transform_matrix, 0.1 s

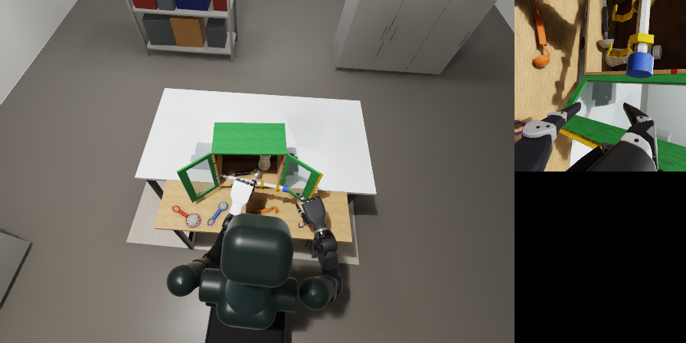R 384 -178 224, 71 41 -58, 59 11 80, 49, tips 22 61 204, 18 129 202, 3 69 135, -20 76 137, -43 84 138. L 443 16 245, 82 -44 -35, 37 -6 93, 15, tips 7 93 183, 9 131 179, 20 97 133, 42 104 129, 65 111 125. Camera -82 -16 1277, 49 2 -87, 9 -100 2
right matrix: -0.386 0.594 0.705 0.384 0.908 0.108 0.406 -0.178 0.165 0.797 -0.581 0.224; gripper: 0.049; thumb: 0.022 0.061 0.204; index: 0.018 0.129 0.202; middle: 0.003 0.069 0.135; ring: -0.020 0.076 0.137; little: -0.043 0.084 0.138
left matrix: 0.432 0.368 0.823 0.443 0.895 -0.059 -0.443 0.016 -0.114 0.928 -0.355 0.245; gripper: 0.015; thumb: 0.007 0.093 0.183; index: 0.009 0.131 0.179; middle: 0.020 0.097 0.133; ring: 0.042 0.104 0.129; little: 0.065 0.111 0.125

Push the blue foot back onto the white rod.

right matrix: -0.374 0.606 0.702 0.384 0.910 0.094 0.404 -0.179 0.179 0.790 -0.587 0.222; gripper: 0.056; thumb: 0.022 0.062 0.204
left matrix: 0.460 0.285 0.841 0.473 0.886 -0.084 -0.456 0.014 -0.059 0.955 -0.291 0.259; gripper: 0.000
